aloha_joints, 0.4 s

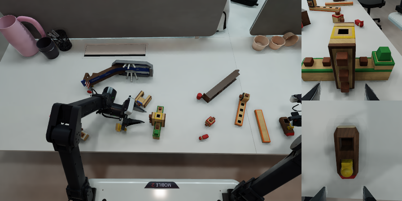R joints -45 117 102 -74 -2 -50, 282 -586 89, 0 0 -100, 8 -100 0, 42. L joints -10 119 69 -36 74 89, 331 81 65, -15 -95 -27, -99 16 -2, 49. Camera 2 7 865, 46 4 -89, 1 -100 -4
[-0.173, 2.073, 1.212, -0.622, 1.287, 1.556, 0.55, -0.788, 2.038, 1.788, -1.290, -0.026, -0.873, 0.48]

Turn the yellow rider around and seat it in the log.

[-0.173, 2.073, 1.212, -0.622, 1.287, 1.556, 0.56, -0.786, 2.049, 1.736, -1.226, -0.026, -0.869, 0.48]
